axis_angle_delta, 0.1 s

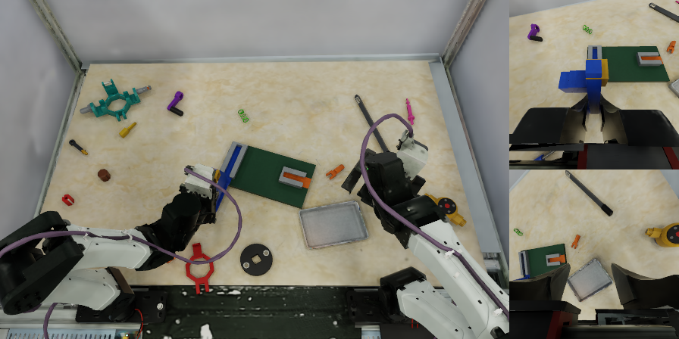R 247 -266 125, 73 -16 -66, -42 -87 -25, 86. L 263 106 67, 88 -31 -35, -33 -94 0, 16. Camera -167 -35 953, 49 4 -87, 1 -100 -4

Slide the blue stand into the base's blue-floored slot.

right position: 0.0 0.0 0.0
left position: 0.5 -0.2 0.2; rotation: -0.37 -0.91 -0.17 0.3; gripper: 0.0
